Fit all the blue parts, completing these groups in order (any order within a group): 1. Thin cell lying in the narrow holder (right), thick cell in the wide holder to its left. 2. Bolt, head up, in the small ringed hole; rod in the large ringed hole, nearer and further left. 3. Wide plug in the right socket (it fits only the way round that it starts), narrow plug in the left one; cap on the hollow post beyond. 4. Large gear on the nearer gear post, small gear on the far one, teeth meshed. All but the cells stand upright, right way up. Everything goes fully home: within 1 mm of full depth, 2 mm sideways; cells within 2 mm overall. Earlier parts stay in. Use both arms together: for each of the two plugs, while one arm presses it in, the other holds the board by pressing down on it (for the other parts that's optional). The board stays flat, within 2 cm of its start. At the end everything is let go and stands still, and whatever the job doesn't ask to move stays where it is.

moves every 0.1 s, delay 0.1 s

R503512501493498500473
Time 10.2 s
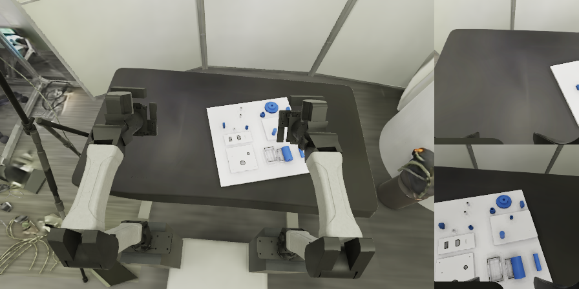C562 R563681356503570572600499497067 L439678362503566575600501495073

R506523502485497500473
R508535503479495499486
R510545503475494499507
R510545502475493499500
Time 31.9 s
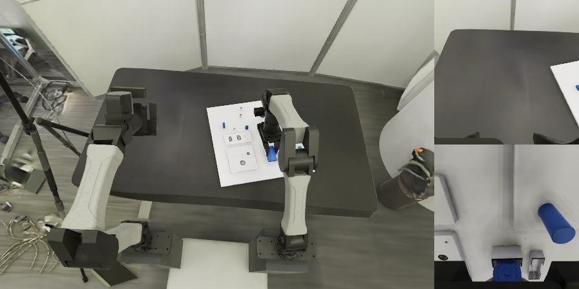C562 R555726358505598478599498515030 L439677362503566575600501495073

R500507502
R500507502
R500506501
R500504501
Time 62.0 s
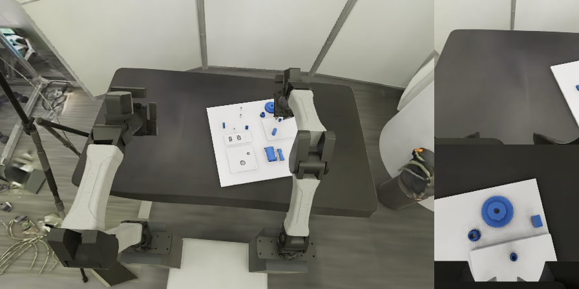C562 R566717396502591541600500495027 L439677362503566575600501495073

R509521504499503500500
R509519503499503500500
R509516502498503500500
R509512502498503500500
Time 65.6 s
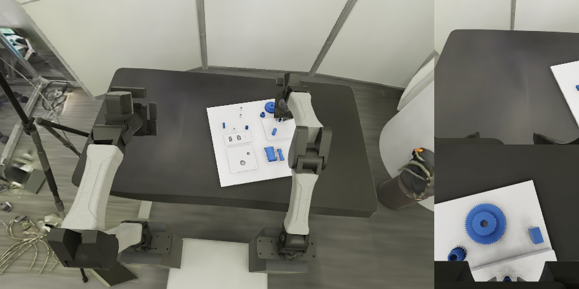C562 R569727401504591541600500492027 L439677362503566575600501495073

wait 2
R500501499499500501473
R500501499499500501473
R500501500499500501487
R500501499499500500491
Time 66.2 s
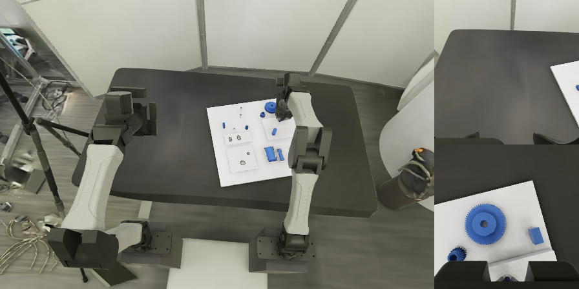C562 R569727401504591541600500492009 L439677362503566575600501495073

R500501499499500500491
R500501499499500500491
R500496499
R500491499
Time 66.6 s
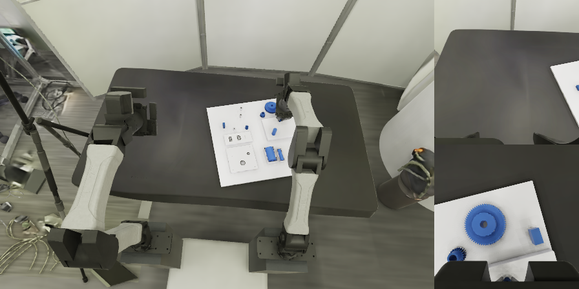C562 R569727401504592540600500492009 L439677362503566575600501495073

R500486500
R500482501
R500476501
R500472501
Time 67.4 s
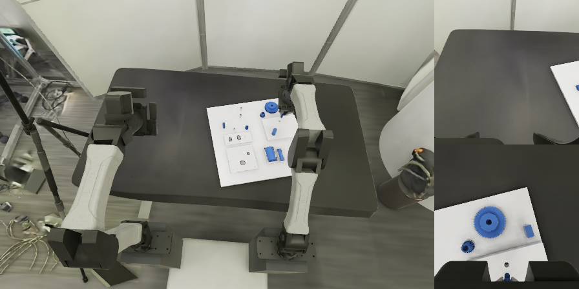C562 R569713400503592539600500492009 L439677362503566575600501495073

R497475499
R494478497
R490484492
R485484489502498500491
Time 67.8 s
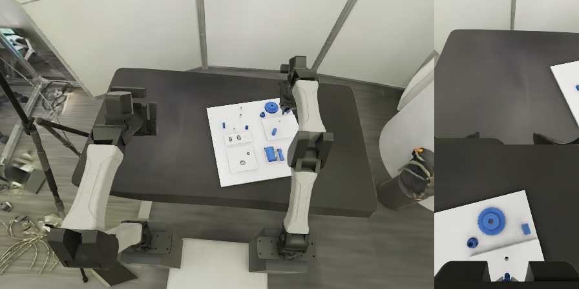C562 R569710399503593537600500492009 L439677362503566575600501495073

R475484480501495500491
R467482471500492500491
R469477479502493499491
R467476479503492499491
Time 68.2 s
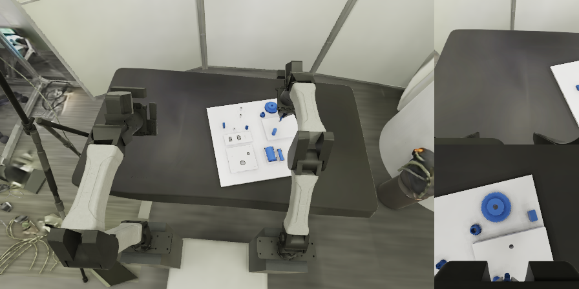C562 R564710392502594533600500496009 L439677362503566575600501495073

R467480474503491499491
R465484466501490499491
R472484475502491499491
R472483476502491499491
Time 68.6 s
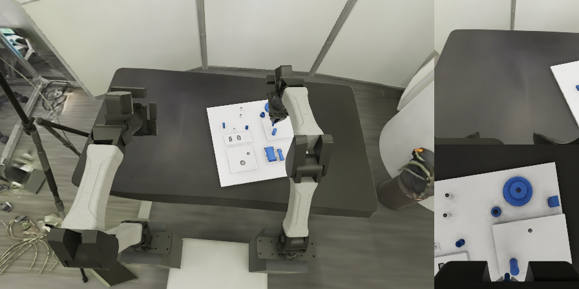C562 R555709384499595531600500503009 L439677362503566575600501495073

R470485473501490500491
R465486466500488500491
R472485475502490500491
R472486475502490500491
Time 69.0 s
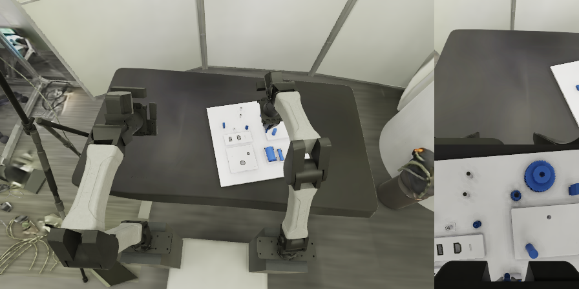C562 R547709376497596527599499512009 L439677362503566575600501495073

R471489472501490500491
R468491467500489500491
R467501469501489500491
R472509474502491500491
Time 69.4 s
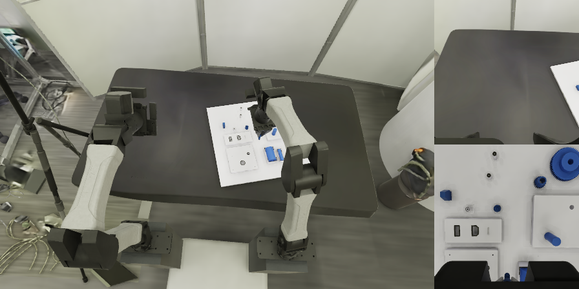C562 R539710369495597525598499521009 L439677362503566575600501495073

R481510479502494500491
R487511483501496500491
R490508487502497501491
R490506488503497501491
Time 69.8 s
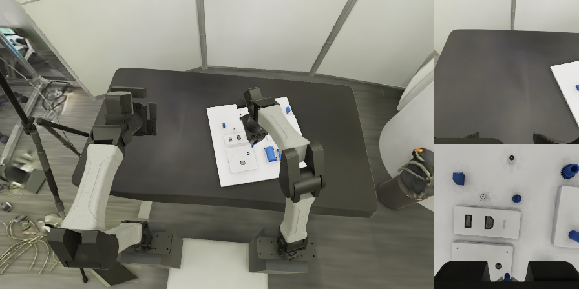C562 R535718365495597523597499525009 L439677362503566575600501495073

R490504488503497501491
R491499489503498501491
R492497492503498501491
R493496494504499501491
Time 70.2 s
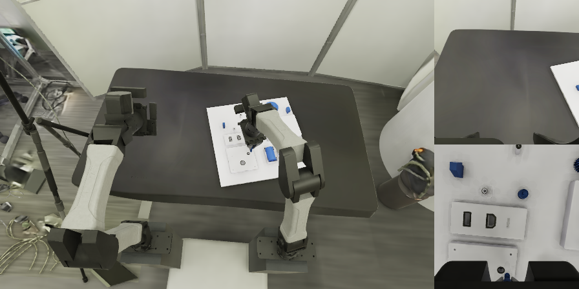C562 R534722363495597523596499526009 L439677362503566575600501495073

R493497493503499501491
R493499492503498501491
R492500492503498501491
R493499492
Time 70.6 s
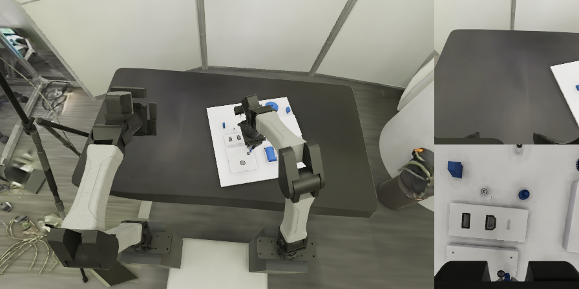C562 R534725363494597523596499527009 L439677362503566575600501495073

R493496492
R493494493
R494493493
R494493493
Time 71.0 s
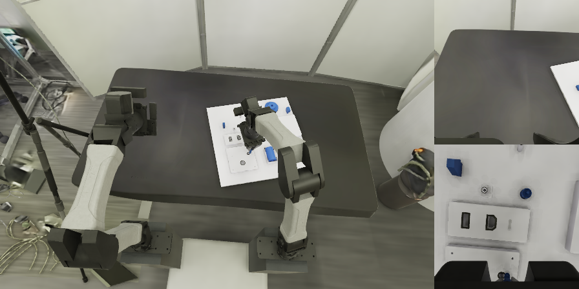C562 R534725363494597523596499527009 L439677362503566575600501495073

R494493493
R494493495
R497494498
R499496500
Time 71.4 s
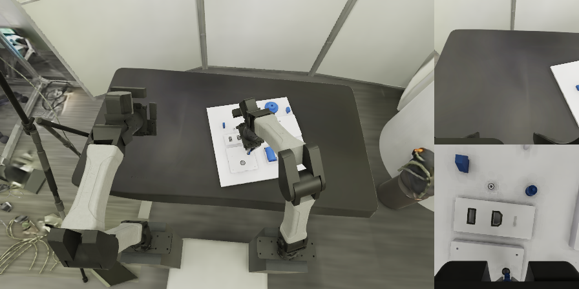C562 R532724361493597525596499528009 L439677362503566575600501495073

hold
hold
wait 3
R500502500
R499504500
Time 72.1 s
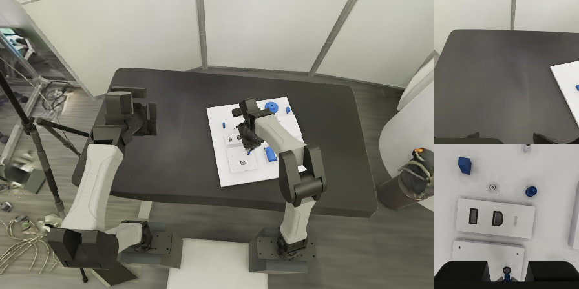C562 R532724361493596525596499528009 L439677362503566575600501495073

R500505499
R500506499
R500506499
R499505500
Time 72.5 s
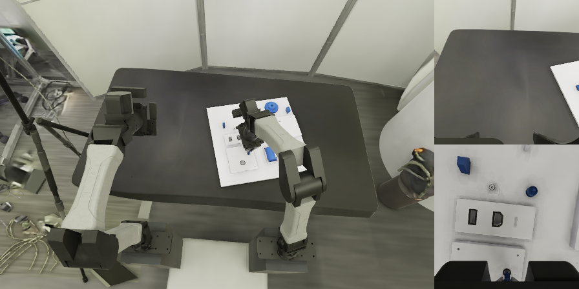C562 R532725361493596526596499528009 L439677362503566575600501495073

R499504501
R499504501
R499504502
R499505502
R498505503
R498505504
R498505504
R498505504
R498505504
R498505504
R498505504
R498504504
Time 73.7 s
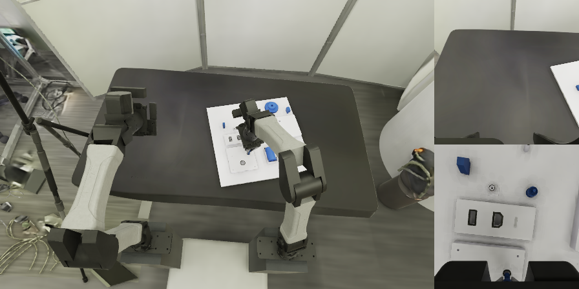C562 R532725362493596526596499528009 L439677362503566575600501495073

R498503504
R499503502
hold
R500499502
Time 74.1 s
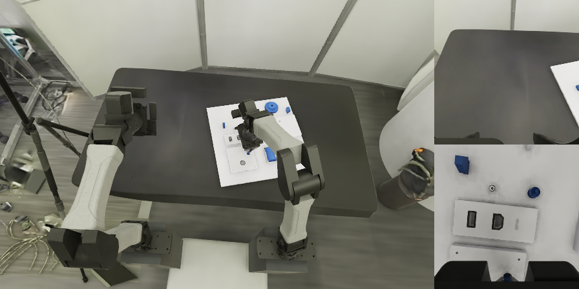C562 R532726362493597525596499528009 L439677362503566575600501495073

R500498502
R500498502
R500498501
R500498501
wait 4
R500499501502500501491
R501500500503500501492
R501500498504500501491
R502501497505500501491
R503500496506500502491
R503500495506500502491
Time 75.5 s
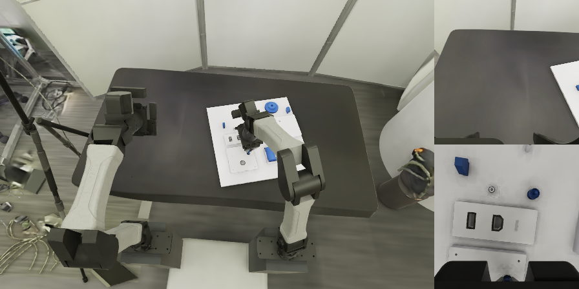C562 R532727362493596528596499528009 L439677362503566575600501495073

R503500495506500501491
R503500494505500501492
R503500494505500501491
R503501494505500502492
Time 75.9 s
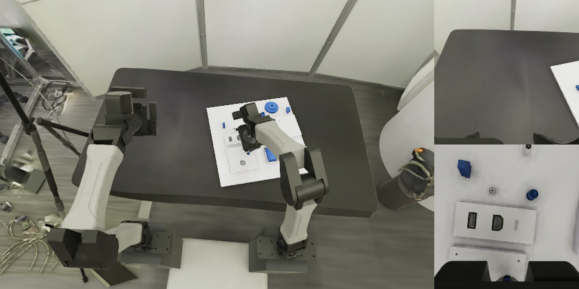C562 R532727362491594533596499528009 L439677362503566575600501495073

R503501494506500502492
R503501494506500501491
R503500494504500501491
R503500494
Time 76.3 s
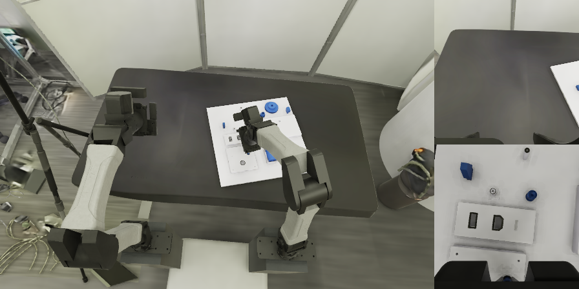C562 R532727362490592538596499528009 L439677362503566575600501495073

R503500494
R503500494
R503500494
R503500495
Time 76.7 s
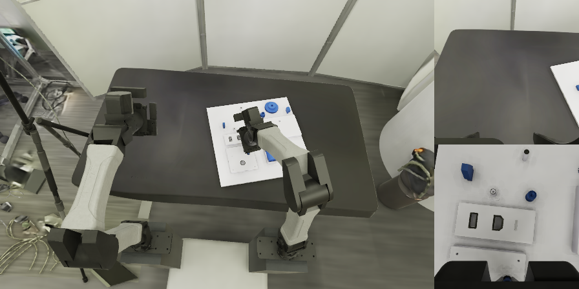C562 R532727362489591539596499528009 L439677362503566575600501495073

R502500495
R502501495
R501502495
R501502496
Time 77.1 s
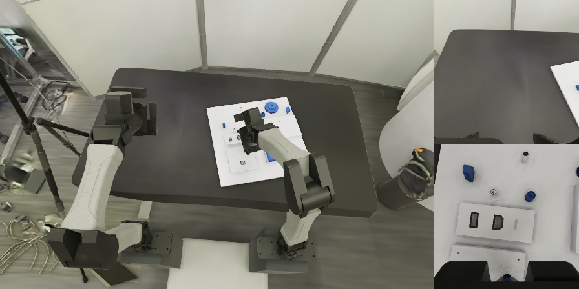C562 R532727362489591540596499528009 L439677362503566575600501495073

R501503496
R501503496
R501503496
R501502497
R501502497
R501502497
R501502497
R500502497
R500502497
R500502498
R501502499
R501502499
R500502499
hold
R500502499
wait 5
R500501499499500500515
R500500499499500500515
R500500499499500500514
R497495508503500501500
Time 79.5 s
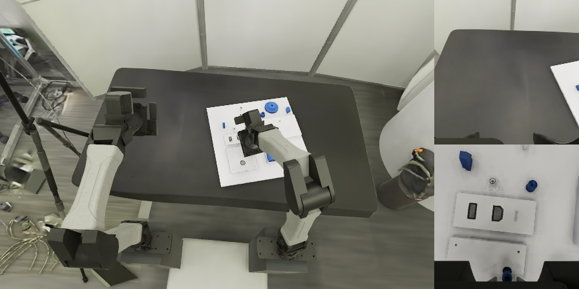C562 R533728358490593536596499528024 L439677362503566575600501495073

R497487512506500502500
R497482512507500502500
R497473511508500502500
R497463511508500502500
R500457514507501502500
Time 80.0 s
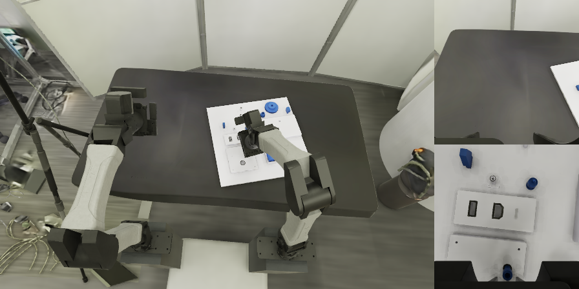C562 R534726357490593535596500528024 L439677362503566575600501495073

R502454522508501502500
R507456532509503502500
R514460535509504502500
R525466539506508501500
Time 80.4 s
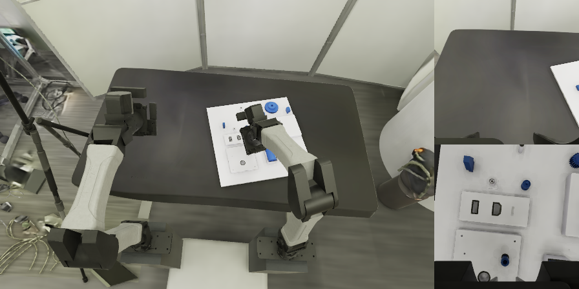C562 R536718359491593535597500525024 L439677362503566575600501495073

R531473540502510501500
R523482535502508501500
R524489534501508500500
R526491534500508500500
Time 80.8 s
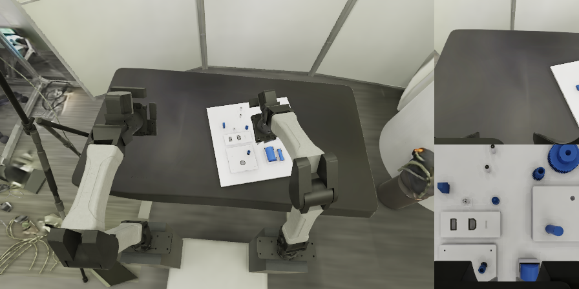C562 R544714365495595532599500516024 L439677362503566575600501495073

R530491539501509500500
R531493537501509500508
R526495533501508499508
R522497530502506499505
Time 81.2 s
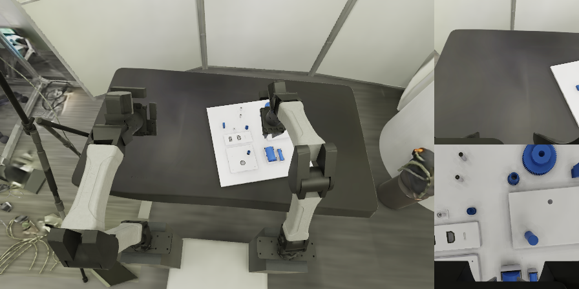C562 R554714374498596527600501505032 L439677362503566575600501495073

R519497527502506499500
R516495523503505499500
R513497522504504499500
R511499520504503499500
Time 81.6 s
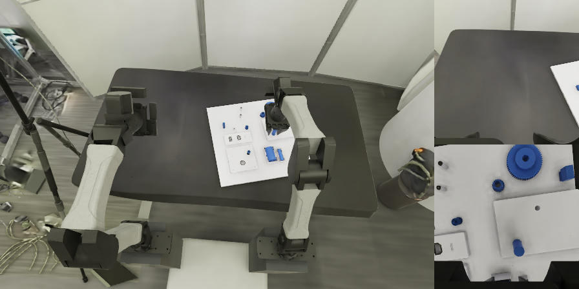C562 R557715376499597525600501502032 L439677362503566575600501495073

R510501518503503499500
R510502518503503499500
R511501518504503499500
R511500518504503499500
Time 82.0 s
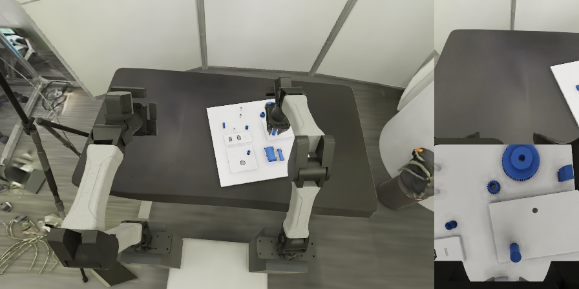C562 R558718377499597523600501501032 L439677362503566575600501495073

R510498518505503499500
R508496518505503499500
R507495518506502499500
R506495518506502499500
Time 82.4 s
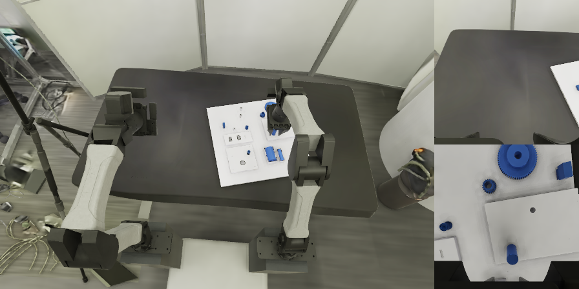C562 R559719377499597522600501501032 L439677362503566575600501495073

R506495518506502499500
R506495517505502499500
R506495514504502499500
R504497509503502499500
R502499504
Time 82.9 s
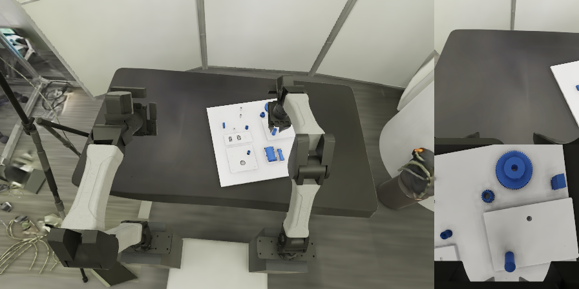C562 R560718381500596527600501499032 L439677362503566575600501495073

hold
hold
hold
R501507503
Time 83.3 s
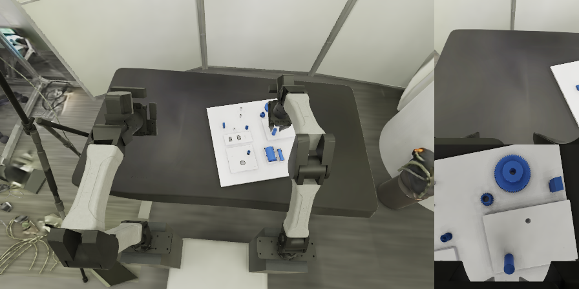C562 R560718382500596527600501499032 L439677362503566575600501495073

R502513506
R502515505
R502515502
R503512501
